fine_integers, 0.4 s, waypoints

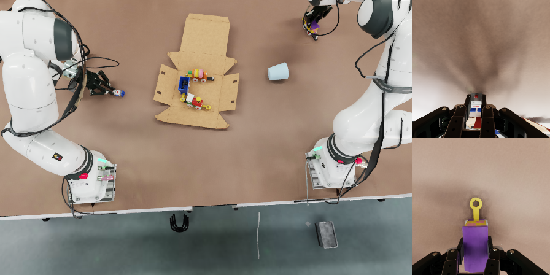R 671 -562 47, -1 -1 -100, 32 -95 0, 38. L 370 453 19, -19 -70 -69, 96 -27 1, 20. Camera -255 16 1139, 31 0 -95, -6 -100 -1
67121,-56214,4727,30940,5144,-164,3797,36993,45271,1922,20055,15130,-8593,1963

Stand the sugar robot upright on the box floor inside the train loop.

67163,-55959,8667,30958,5102,-131,39,36935,45289,2197,20107,15149,-8625,1924
